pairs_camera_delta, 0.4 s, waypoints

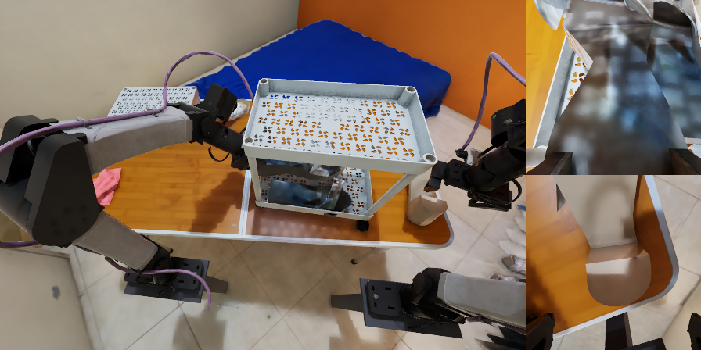R 453 48 506, 12 46 88, 88 36 -31, 89. L 10 -45 577, 80 34 50, -7 87 -49, 44. Camera 620, -5 -50 -86

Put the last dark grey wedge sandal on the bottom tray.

R: position x=+0 y=+0 z=+1 rotation rx=+0.0 ry=-0.1 rz=+0.1 grip=+1 | L: position x=+18 y=+11 z=+23 rotation rx=+0.2 ry=-1.2 rz=-1.6 grip=-44
